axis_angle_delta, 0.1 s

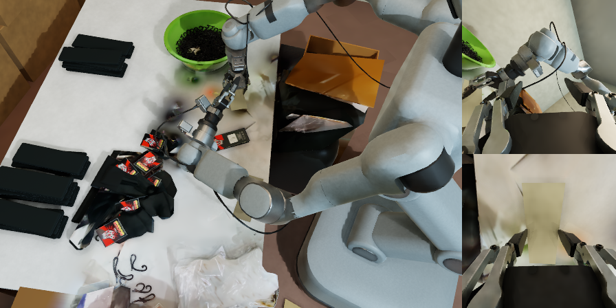R 593 -158 55, 1 0 -100, 77 63 0, 63. L 540 -40 270, 0 -97 25, -50 22 84, 82. Camera 151 695 1192, 24 -45 -86, -87 -49 1

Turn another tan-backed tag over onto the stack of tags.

right position: -0.2 0.3 0.1; rotation: 0.16 0.65 0.75 0.5; gripper: 5.8
left position: 0.0 0.0 0.0; rotation: -0.59 -0.38 0.72 0.1; gripper: 8.2
